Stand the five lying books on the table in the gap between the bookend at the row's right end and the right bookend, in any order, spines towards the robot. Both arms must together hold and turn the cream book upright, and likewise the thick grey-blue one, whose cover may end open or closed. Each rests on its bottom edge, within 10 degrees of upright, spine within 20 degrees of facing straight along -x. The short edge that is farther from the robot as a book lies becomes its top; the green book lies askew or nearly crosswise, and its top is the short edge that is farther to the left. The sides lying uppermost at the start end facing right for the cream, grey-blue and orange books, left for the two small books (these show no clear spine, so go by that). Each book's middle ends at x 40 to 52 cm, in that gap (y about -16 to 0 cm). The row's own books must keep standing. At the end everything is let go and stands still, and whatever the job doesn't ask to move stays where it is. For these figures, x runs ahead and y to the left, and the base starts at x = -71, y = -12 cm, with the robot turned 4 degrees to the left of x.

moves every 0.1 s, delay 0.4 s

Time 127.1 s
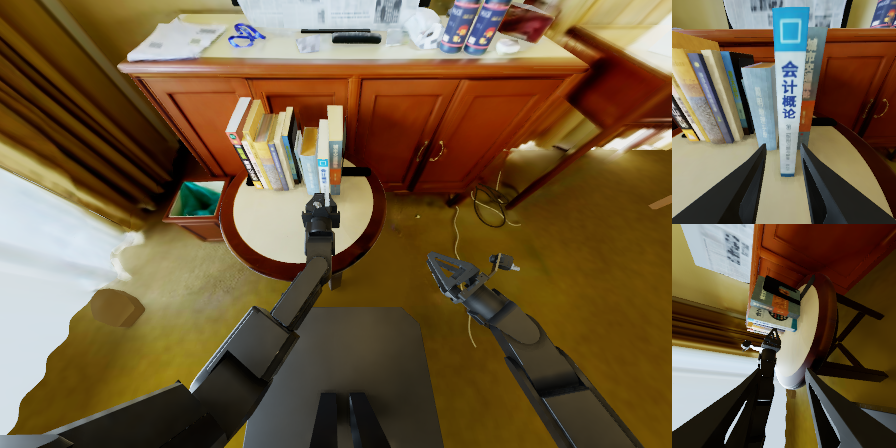C560 R554601287444517581536593506050e606577176 L491612340500509600600500500039e447607232

L501502511500500500486
L501496518501500500485
L501492524502499499494
L501490528503499499500
L502491529e502495529
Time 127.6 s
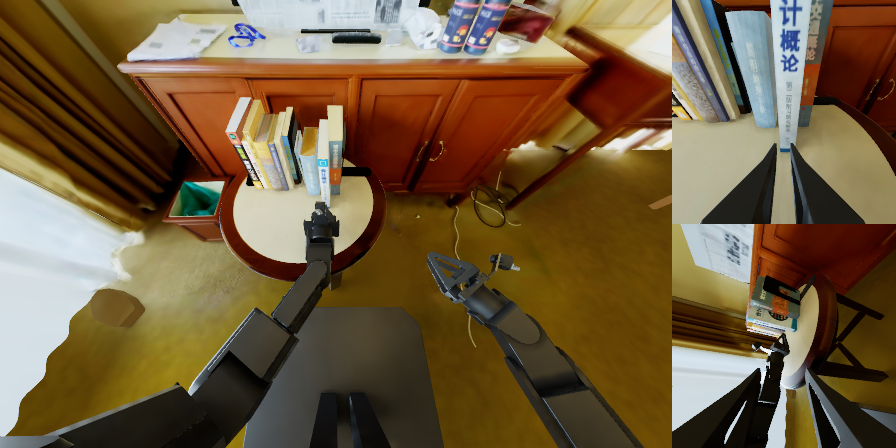C560 R554601287444517581536593506050e606577176 L491624339500520598600501499011e447607232

L501492529e501494530
L503490529
L504491529
L502491529
L502492527
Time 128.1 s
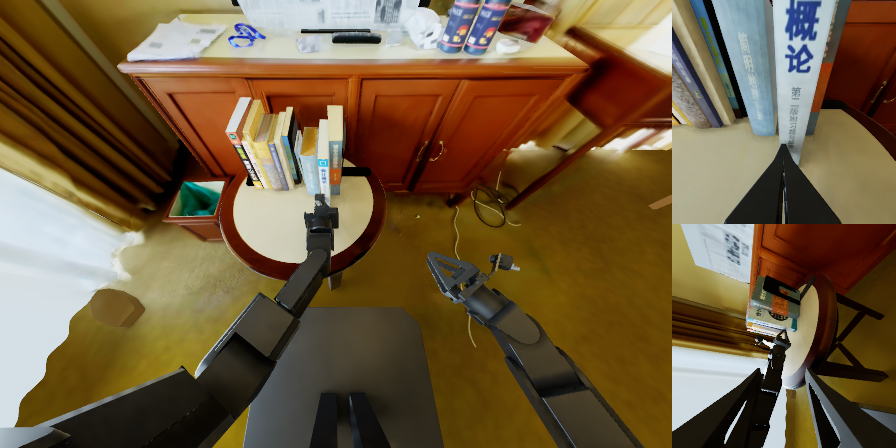C560 R554601287444517581536593506050e606577176 L490624347500520598600500500000e448606239

L502491525
L501492519
L501492515
L501490505e497496508
L501489498e495498503
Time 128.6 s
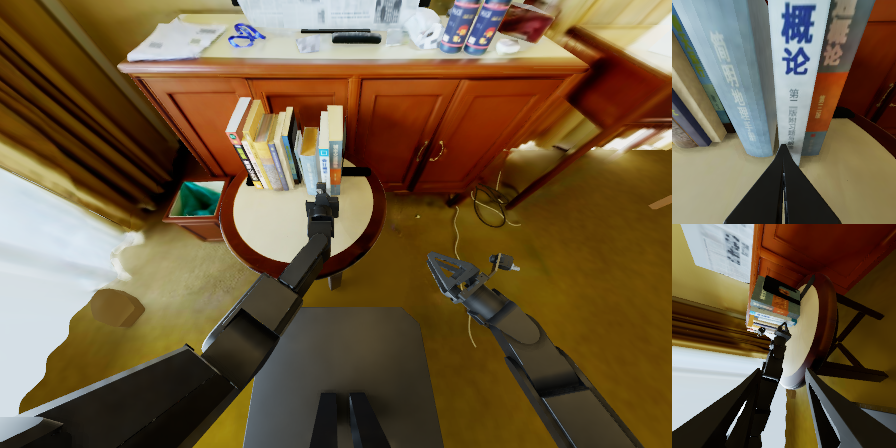C560 R554601287444517581536593506050e606577176 L491624357501518598600501499000e448604248

L505482483502502500514
L504476471503501499510
L505474455503501499531
L507475448502502499523
L506470453503502498534
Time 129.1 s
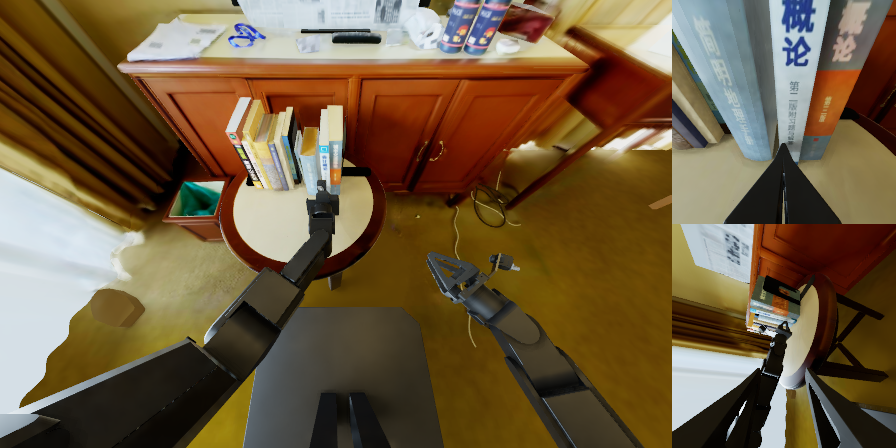C560 R554601287444517581536593506050e606577176 L490625358499520598600501501000e448603249

L505469461504501497522
L506473474504501498519
L505479482503501498509
L503485492503501499505
L502488497
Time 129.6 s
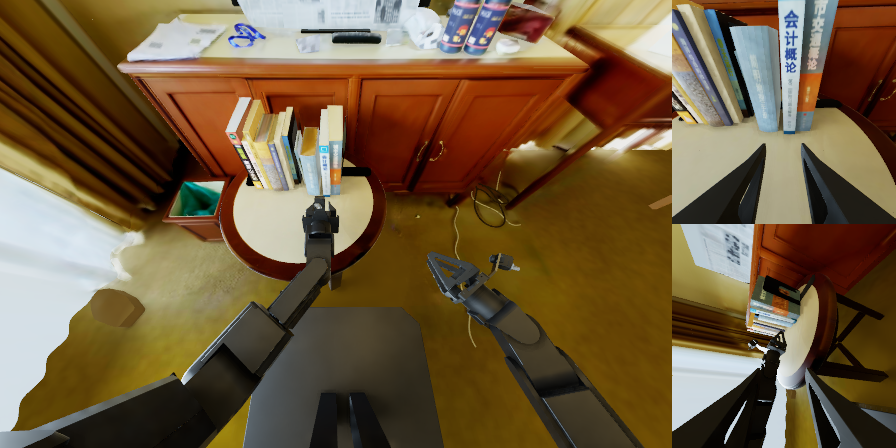C560 R554601287444517581536593506050e606577176 L490618338499521598600502501045e443606234

L503490499
L503491500
L503490500
L503491500
L502492500
